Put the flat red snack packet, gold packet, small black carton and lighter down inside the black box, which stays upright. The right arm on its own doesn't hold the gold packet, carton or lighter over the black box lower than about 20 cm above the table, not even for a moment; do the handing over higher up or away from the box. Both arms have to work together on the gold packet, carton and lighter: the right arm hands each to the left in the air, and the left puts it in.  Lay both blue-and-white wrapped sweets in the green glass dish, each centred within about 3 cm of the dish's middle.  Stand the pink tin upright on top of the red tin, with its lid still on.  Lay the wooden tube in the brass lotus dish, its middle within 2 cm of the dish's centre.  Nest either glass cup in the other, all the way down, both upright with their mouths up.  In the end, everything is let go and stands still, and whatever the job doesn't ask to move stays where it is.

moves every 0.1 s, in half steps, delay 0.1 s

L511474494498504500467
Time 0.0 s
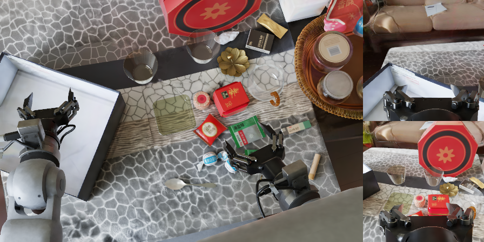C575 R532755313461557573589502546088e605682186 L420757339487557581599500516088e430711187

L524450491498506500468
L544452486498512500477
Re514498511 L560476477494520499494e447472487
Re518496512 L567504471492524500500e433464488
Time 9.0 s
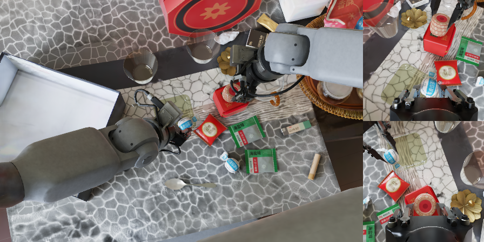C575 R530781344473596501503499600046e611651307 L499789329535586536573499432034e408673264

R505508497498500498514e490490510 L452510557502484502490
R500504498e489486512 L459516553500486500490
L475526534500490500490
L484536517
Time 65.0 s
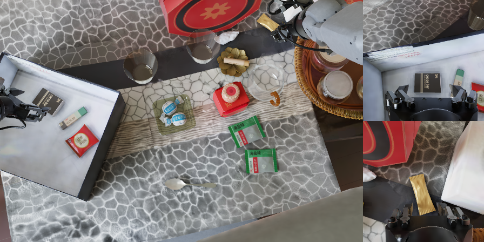C575 R567798397486592536583491555049e592657316 L404778340524589539585500448084e387673228

R497504505502500500462 L503424507
R497500504502500502462 L503422505
R498498502502502502472 L503442507
R503478495500502500480 L503474507
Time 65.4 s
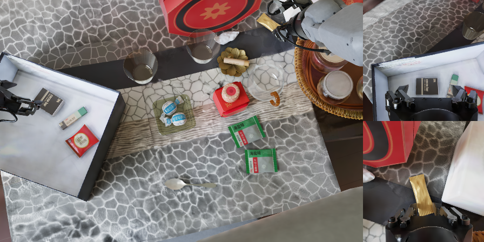C575 R567799398486592536583491555031e592657316 L404766340524589540585500448084e384669225

R507458487500500500480 L504494501e493482505
R505444487500500502480e553454488 Le493480505
R502448482e550460484 L496496501
R497454487
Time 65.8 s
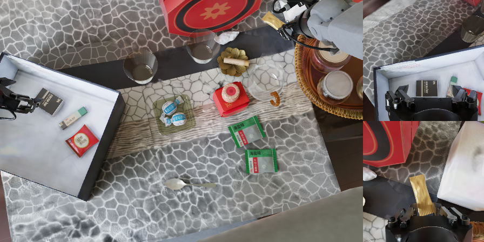C575 R569791395487592536583490555031e598652315 L405765341525588540585500448084e383666226

R494462491
R497478495
R499482494 Le495482505
R501482494 Le493480507
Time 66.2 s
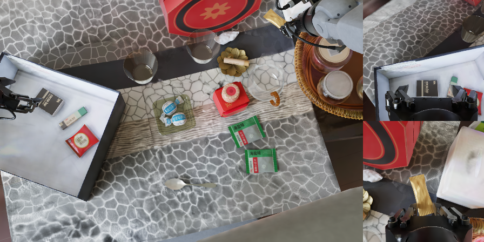C575 R569785393486592536583491555031e604646313 L405764341525588540586499448084e382665226

R503480496
R501482496
R503482496
R503484496
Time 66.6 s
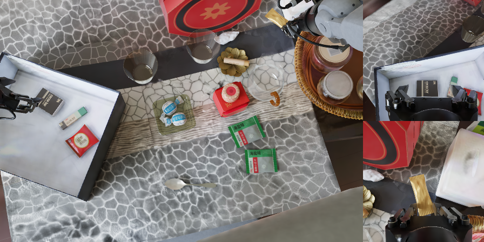C575 R569782392486592536583491555031e606644312 L405764341525588540585500448084e382663227

R503484496 Le495484505
R501490496 Le495484505
R500494500
hold
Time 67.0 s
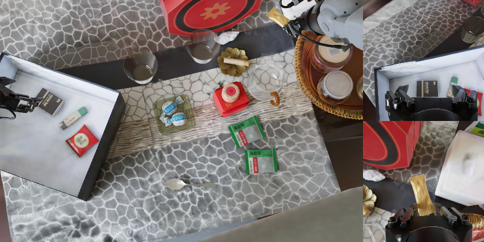C575 R570780392486592536583491555031e607642311 L405764341525588540585500448084e381661228

hold
hold
hold
hold
hold
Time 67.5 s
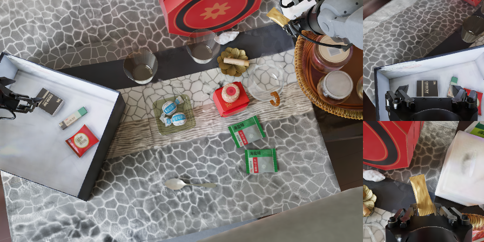C575 R570780392486592536583491555031e608642311 L405764341525588540585500448084e381661228

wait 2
R490480488500494500490 L526498503500506500470
R482460476500488500490 L551494508500514500470
R459464471502482500490 L571492510500520500478
R439478467500478502490 L575492511500520498494
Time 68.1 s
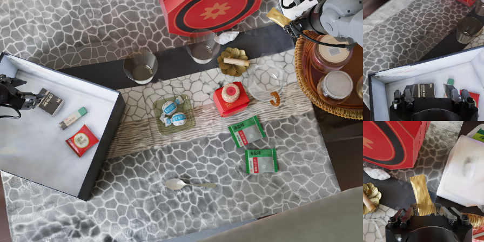C575 R567774389484592536579490561031e610638310 L412763342527588538581500442055e382661230

R430488465500476502490 L572492509500518498500
R433488470500476500490 L571492510500518500500
R429490467500476500490 L573492511500520500500e508488538
R429488467500478502490e498502502 L575492511500520500500e510486541
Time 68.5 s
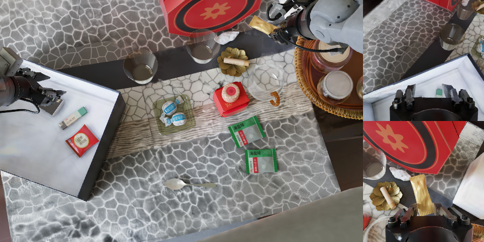C575 R556772383479592533569490572031e610636310 L424762344532588535574500433055e384661235

R429490467500478502490e498504502 L570492508500520500500
R429490467498478502490 L572492509500520500500
R431492466498476502490 L570494508500518500500
R428488471500476502490 L572492509500518500500
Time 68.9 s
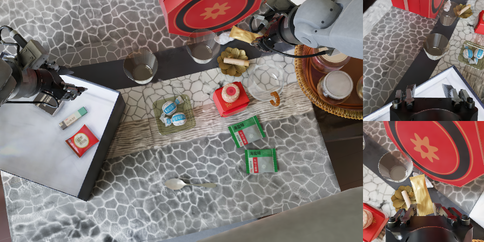C575 R541770376473592528555491583031e608635312 L440760346537588531564500423055e386660243

R433490468500478500490 L572492509500520500500
R431488468500476500490 L571492510500520500500
R431488468500476500490 L569492510500518500500e523488548
R433488468500478500490e482502511 L565494509500518500500e525486548
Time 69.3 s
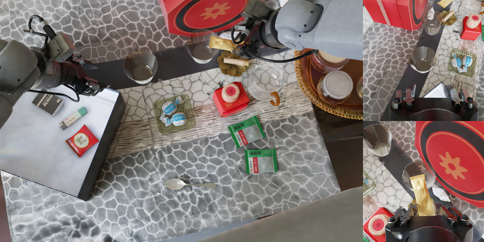C575 R528768370469592523541491591031e603634315 L454758348541588525553500415055e390660251

R431490466500476502490e480504510 L565494511500520502500
R431490468500476502490 L565494511500518502500
R431490468500478502490 L567492512500518500500
R431488470500478500490 L567492510500518500500
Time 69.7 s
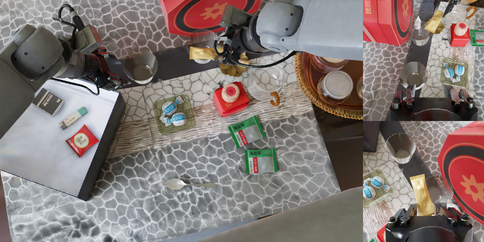C575 R517766364465592518527491596031e600634317 L466757350543588521543500410055e395658258

R459494479500486500490 L539496508500512502500
R463492482500488500490 L535496507500510500500
R463494482500486500490 L533498507500510500500
R453492480500484502490 L542496504500512500500e524486531
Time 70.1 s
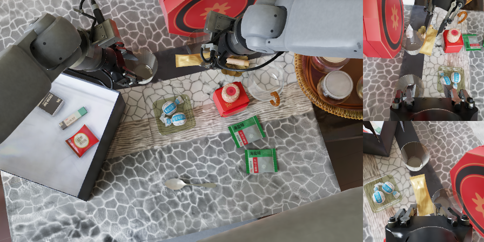C575 R507764359464592514515491598031e595633319 L476756351545588516534500406055e400657265

R474496489500492502490 L524498503500506502500e516484524
R479496492500494500490 L515500505500504502500
R477496491500492500490 L518500504500506500500
R475494491500492500490 L524498503500506500500
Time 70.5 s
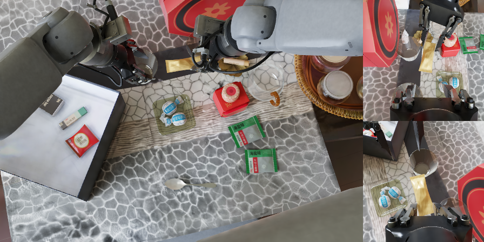C575 R502764357463592511509492599031e591633321 L481755352546588514529500404055e403656268

R481496494500494500490 L518500504500506502500
R483496494 L516500503
R485498495500496500490 L514500503500504500500
R483496494500494502490 L514500503
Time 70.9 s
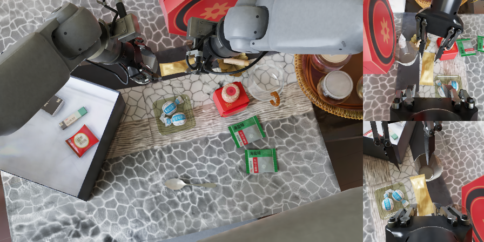C575 R500763355463592510506492599031e589632321 L484755352546588513527500404055e405655271

R481496494502494502490 L512500502500504500500e511486515
R488498500 L508500502e509484514
R492498498
R494498499
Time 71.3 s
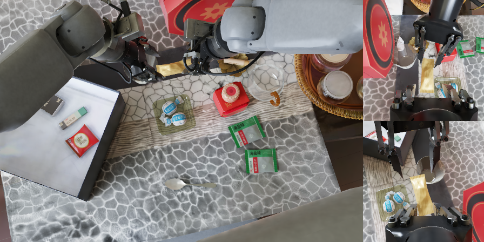C575 R498763355462592509504491600031e588632322 L486755353546588512525500403055e406654272

R494498499
R496498501
R496498501
R496498499
R496500499
R496500499e491494502
R496500501e491494502
hold
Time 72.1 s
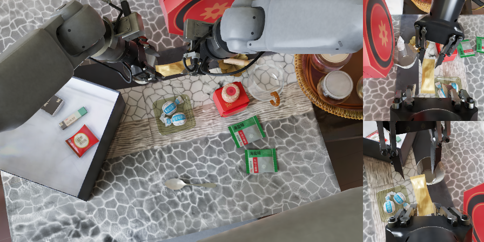C575 R498763355462592509504491600031e588632322 L486755353546588512525500403055e407654273

hold
hold
L508516502
L513528505
L516534501
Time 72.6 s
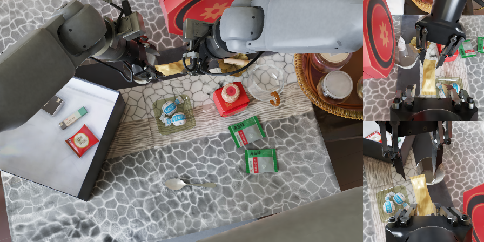C575 R498763355462592509503491600031e587632322 L487756354546588512525501403055e407654273

L510530500
L508524500
L506520499
L506518499
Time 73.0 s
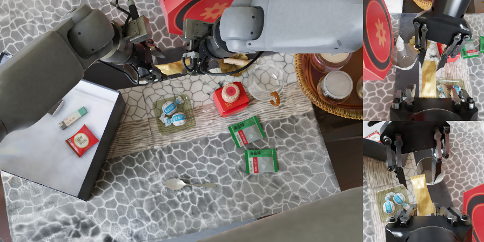C575 R498763355462592509503491600031e587632322 L490761354546588512525501403055e411657274

L504518499
L506518499
L506516499
L504510499500500502460
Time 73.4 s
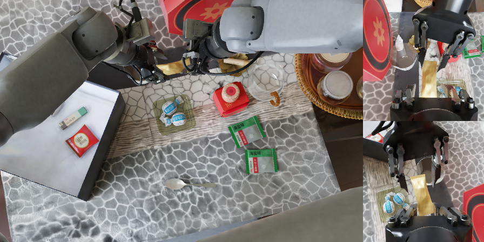C575 R498763355462592509503491600031e587632322 L491763354546588512525500403055e412659275

L500506498500500502460
L498504498500500500466
L499504496498500500483
L499504496498500500483
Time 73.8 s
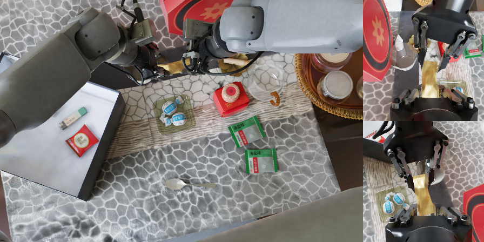C575 R498763355462592509503491600031e587632322 L491764355546588512525501403028e413659276

L498502498498500500483
L498502498
L498502498
L498502498
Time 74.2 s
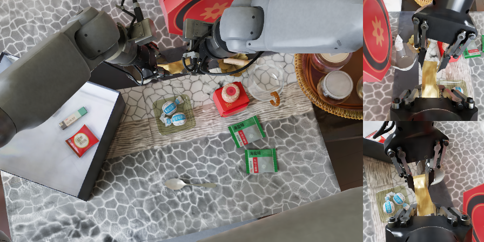C575 R498763355462592509503491600030e587632322 L491764355546588512524500403028e413659276

L498502498
L498502498
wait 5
R500500500500500500529
R500500500500500500529
R500500500500500500523
R500500500500500500507
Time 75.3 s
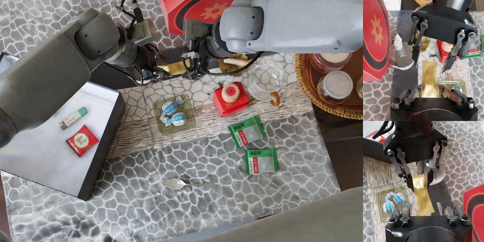C575 R498763355462592509503491600055e587632322 L491765354546588511525499403028e413659275

hold
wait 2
L475490495
L449484490
L429480486
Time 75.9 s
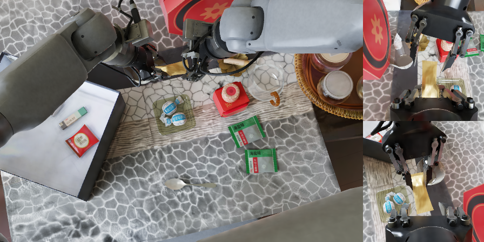C575 R498763355462592509503491600058e587632322 L488764353546588511525499403028e411659274

L434480482502498500490
R480512498504492493468 L435484481502488500490
R458524494507482487468 L435488479500482500490
R443530488509476486478 L438494473500474500490
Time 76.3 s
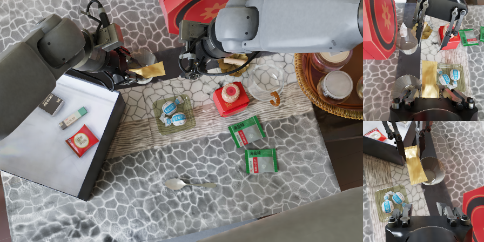C575 R495764355464593510499489599041e583632323 L473761350545588515530500405028e401655266

R451534492511478484494 L440498473500468500490
R448536494513478486500 L444504466498466498490
R448534494513478486500 L445504468500464498490
R452536494513480486500 L446506466500462498490
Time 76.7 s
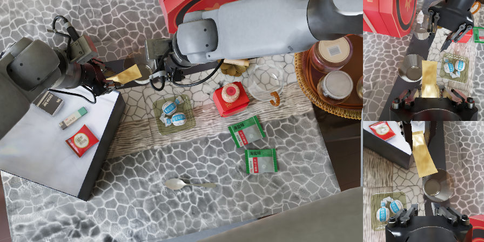C575 R482771353473595513479481596027e565635326 L457761345539588527556501417028e390656252

R448534494513480488500 L450506465498462498490
R472522496508488491500e445508499 L449506469498462500490
R494508499e476498499 L447506471500462500490
R505502505 L447506469500462498490e476490448
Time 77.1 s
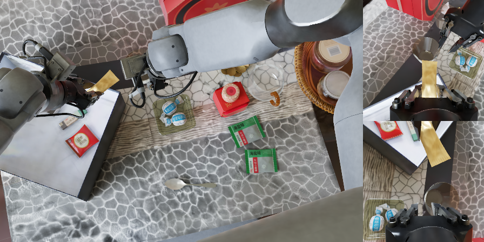C575 R476776351477596516469477592027e554637327 L445762339530588536577501436028e384658239

L446508466500462498490e479484453
L441506468500462502490
L443506470500462500490
L447508469498462498490
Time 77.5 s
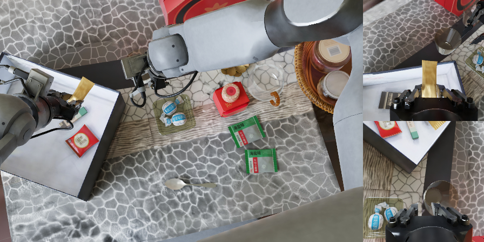C575 R476776352477596517470477592027e553637327 L433763334520588543591501458028e380657230

L445508470500462500490e488488467
L445506470500462500490e490482471
L443506468498462500490
L440506472500462500490
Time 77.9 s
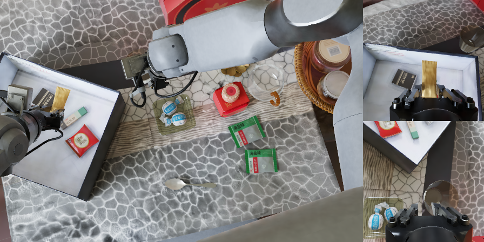C575 R476776352477596517469477592027e553637327 L421764328507588547599500485028e378656222

L445510470500462500490
L449522471500462500490
L454532474500462500490
L466552479498466500490
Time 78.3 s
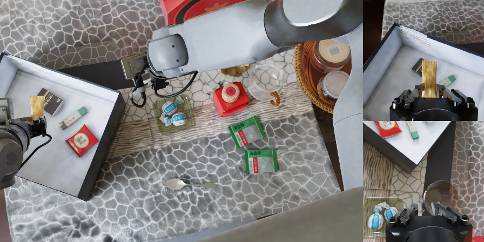C575 R476776352477596516469477592027e553637327 L407768322492588547599500517028e378658218

Re492492500 L474566487498468500490
Re492492500 L491574492498476500490
L497576493498480500490
L501572496498484500490
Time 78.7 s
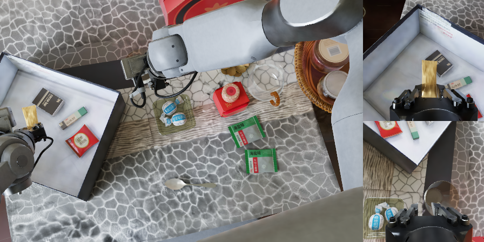C575 R476776351477596516469477592027e552636327 L404779321484588545594500534028e381664220

L503562495498488500490
L501550496500490500490
L501542496500490500490
L503534496498492500490
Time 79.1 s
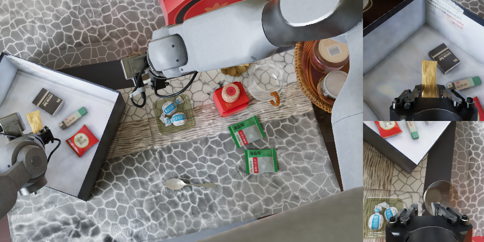C575 R476776352477596516469477592027e552636327 L404790320480588543591500542028e384670223

L505528497
L502520500500496500490
L502518498
L504516499500496500490
